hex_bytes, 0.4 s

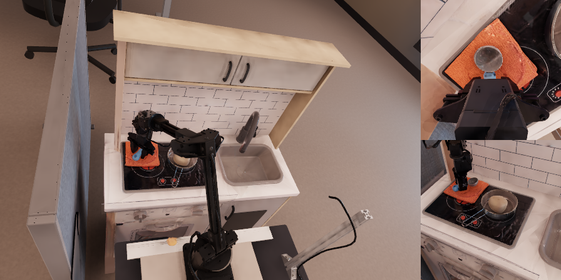R -30 734 570, 0 100 -1, 87 0 -49, 30. Camera 764, 20 72 66, 96 -27 0

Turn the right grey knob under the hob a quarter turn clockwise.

7FD8027F5800800800716
